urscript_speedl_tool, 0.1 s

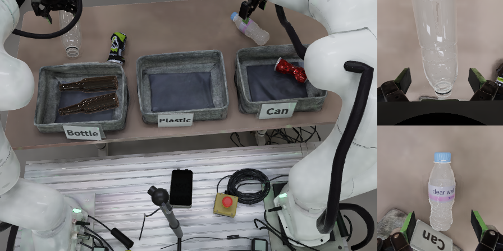R 227 938 828, 1 100 -1, 70 0 72, 87. L -437 924 793, -1 100 0, 99 1 11, 87. Camera 1033, 0 92 39, 100 0 0

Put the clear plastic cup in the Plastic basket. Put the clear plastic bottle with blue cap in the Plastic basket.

speedl(in_tool([0.000, 0.000, 0.000, 0.00, 0.00, 0.00]), a=5) # right
rq_move(1) # right
speedl(in_tool([0.055, -0.014, -0.002, -0.03, 0.04, -0.28]), a=5) # left
rq_move(0) # left
